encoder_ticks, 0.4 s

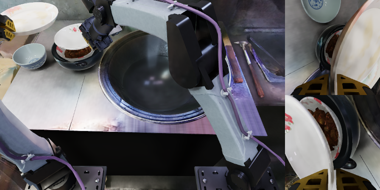R joints 44 136 125 -39 -5 87, 430 207 136, 39 51 -77, -52 -57 -64, 5. L joints 37 96 92 -61 26 -50, 356 408 235, 57 -11 -81, 80 -12 59, 5. Camera -105 13 559, 59 2 -81, 1 -100 -2
2548,3600,3469,1601,1987,3036,5,2471,3138,3100,1356,2343,1480,5

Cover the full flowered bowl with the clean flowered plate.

2562,3637,3506,1615,2016,3042,0,2471,3138,3097,1356,2343,1480,0
